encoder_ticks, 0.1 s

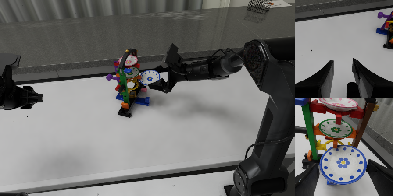R joints 2 106 -54 -86 -53 41, 394 -96 133, 43 79 -45, 90 -40 16, 75. L joints -9 48 -46 0 45 0, 240 263 226, 70 -5 -71, -13 -99 -6, 32. Camera -172 -31 582, 72 -4 -70, -9 -99 -4
2067,3249,1432,1066,1449,2512,75,1948,2599,1528,2050,2564,2046,32

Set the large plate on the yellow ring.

2081,3295,1428,1090,1424,2542,68,1948,2599,1528,2050,2564,2046,33
